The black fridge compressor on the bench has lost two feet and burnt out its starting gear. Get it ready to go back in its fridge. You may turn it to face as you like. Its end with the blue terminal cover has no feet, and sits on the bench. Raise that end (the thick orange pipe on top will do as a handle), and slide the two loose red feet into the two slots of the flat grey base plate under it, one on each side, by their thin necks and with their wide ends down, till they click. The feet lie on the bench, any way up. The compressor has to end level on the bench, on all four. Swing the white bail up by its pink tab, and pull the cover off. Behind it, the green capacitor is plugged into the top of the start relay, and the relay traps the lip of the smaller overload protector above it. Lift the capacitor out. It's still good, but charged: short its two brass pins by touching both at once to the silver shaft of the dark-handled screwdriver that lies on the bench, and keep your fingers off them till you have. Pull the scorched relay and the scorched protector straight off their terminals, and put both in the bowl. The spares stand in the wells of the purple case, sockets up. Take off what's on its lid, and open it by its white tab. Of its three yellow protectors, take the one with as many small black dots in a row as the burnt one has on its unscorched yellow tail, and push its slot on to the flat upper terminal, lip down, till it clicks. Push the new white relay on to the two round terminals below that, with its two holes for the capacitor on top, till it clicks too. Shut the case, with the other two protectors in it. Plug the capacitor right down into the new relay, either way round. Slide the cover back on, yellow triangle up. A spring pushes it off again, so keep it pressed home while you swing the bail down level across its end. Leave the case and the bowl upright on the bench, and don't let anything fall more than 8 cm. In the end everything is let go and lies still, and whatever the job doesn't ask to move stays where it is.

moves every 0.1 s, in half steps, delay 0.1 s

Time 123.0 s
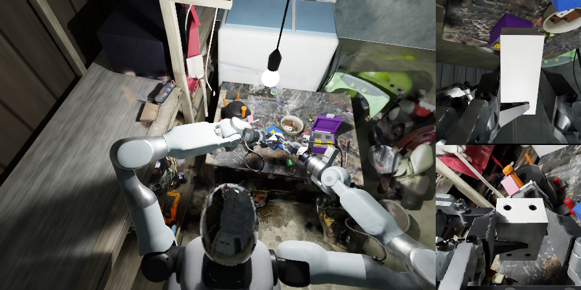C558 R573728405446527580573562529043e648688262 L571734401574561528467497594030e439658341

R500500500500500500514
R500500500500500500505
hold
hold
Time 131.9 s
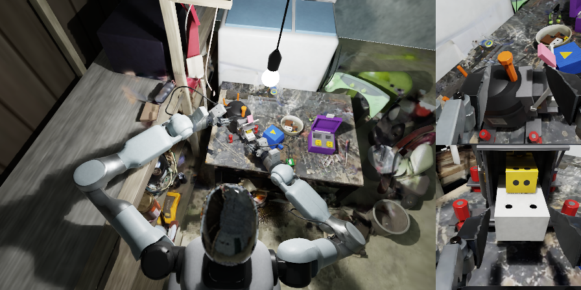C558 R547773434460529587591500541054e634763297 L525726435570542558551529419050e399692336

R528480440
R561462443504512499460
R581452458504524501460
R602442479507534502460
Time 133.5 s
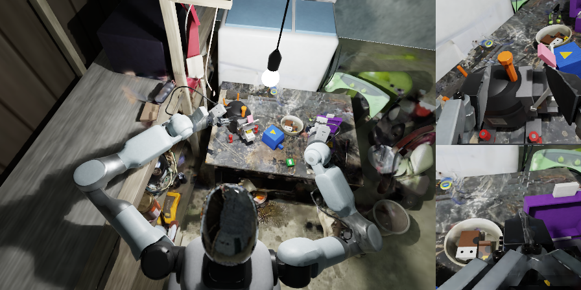C558 R625742437528541587595500469000e642749298 L525726435570542558551529419050e399692336

R597494549466494506500e532284516
R630502554453490511500e484188532
R622498540463496509500e474236526
R644500544459496508500e430216554
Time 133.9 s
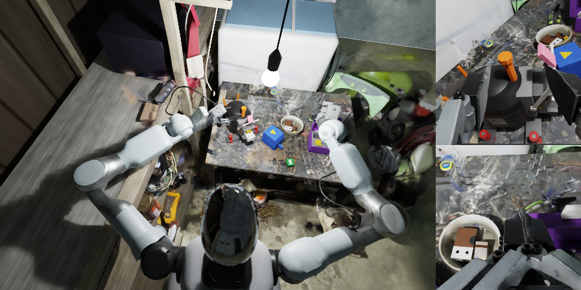C558 R630744450515561578598500481000e646716307 L525726435570542558551529419050e399692336

R677492549458498506500e372204591
R690494537469506501500e380260581
R703478527482514495500e396318564
R693438496497518488500e433362513
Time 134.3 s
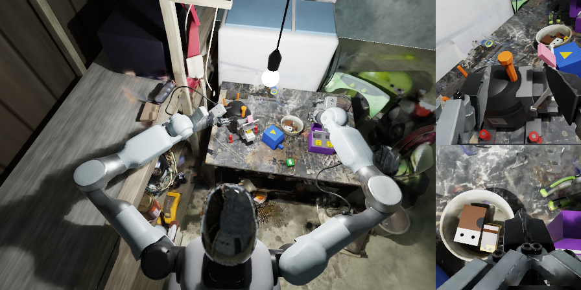C558 R629760457501577563599506491000e638692317 L525726435570542558551529419050e399692336

R642432465504516486500e477406469
R563466436504508491500
R487508425
R480508425502498499500
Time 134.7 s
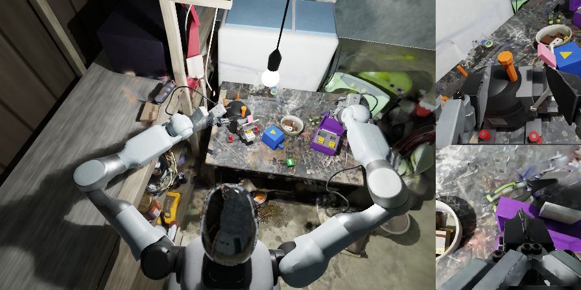C558 R651751450511576564599500483000e634675312 L525726435570542558551529419050e399692336

R481510426508498500500
R479526427513498501500e541516411
R478534429515498500500e539530412
R479546433516498497500
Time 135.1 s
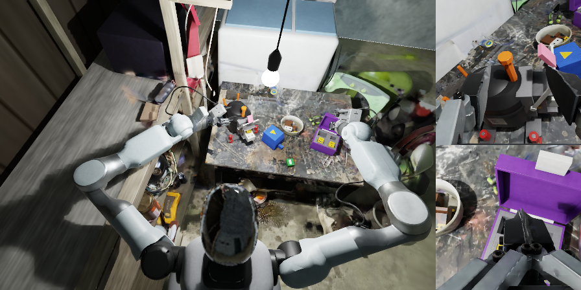C558 R649752438512572568599500483000e641677297 L525726435570542558551529419050e399692336

R476552440516500499500
R475564451517498501500
R479564462518498499500
R486560473513500501500
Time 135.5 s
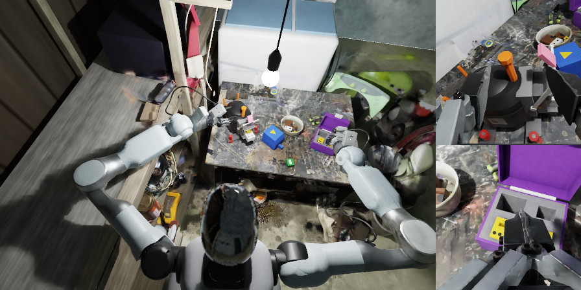C558 R647762426514561578599499483000e650693280 L525726435570542558551529419050e399692336

R485546484511498501500
R493532492511500501500e509572474
R493538492509500502500e506570477
R494532495508500500500
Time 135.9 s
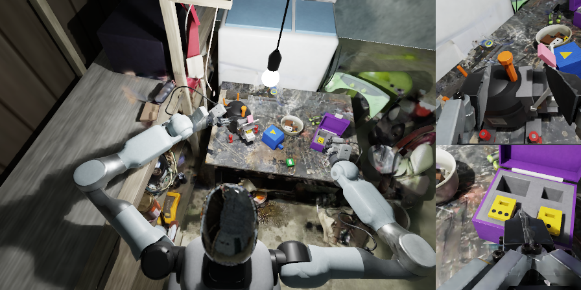C558 R646771423514554583599499484000e653706274 L525726435570542558551529419050e399692336

R495532497506500500500
R494524495
R497510497e501512498
Re501514496
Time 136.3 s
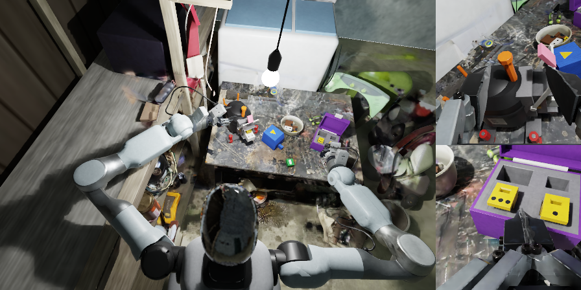C558 R645775422514551585599500483000e653709274 L525726435570542558551529419050e399692336

hold
hold
hold
R500466508494504502500
R501430516488506503500
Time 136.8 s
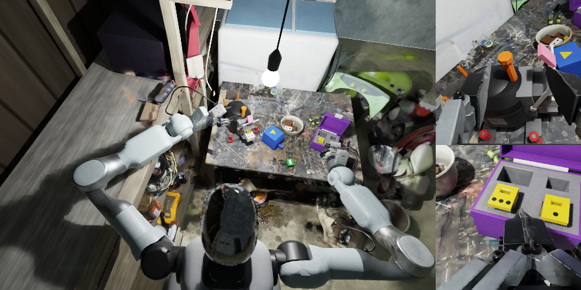C558 R645775422514552584598501483000e653708274 L525726435570542558551529419050e399692336

R509386537488506501500
R519382544484510503500
R531384551484510501500e472408560
R536396552484510501500e466422562
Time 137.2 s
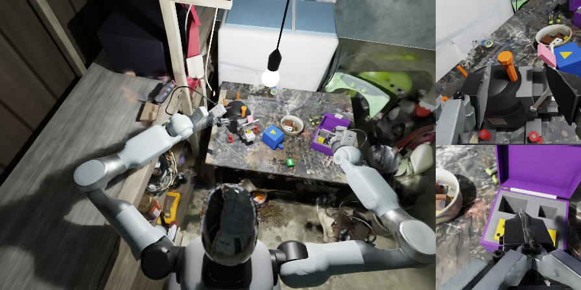C558 R646756428517563576597502477000e649690283 L525726435570542558551529419050e399692336

R545416562485510504500
R550424573486510502500
R559460581486510502500
R557484590488510501500e429466621
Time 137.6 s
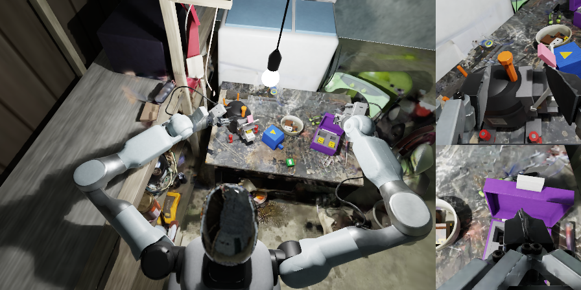C558 R654741440519572567596502472000e640676299 L525726435570542558551529419050e399692336

R554506578490510501500e433488613
R549506569493506498500
R535506536496504499500
R518498511e483498521
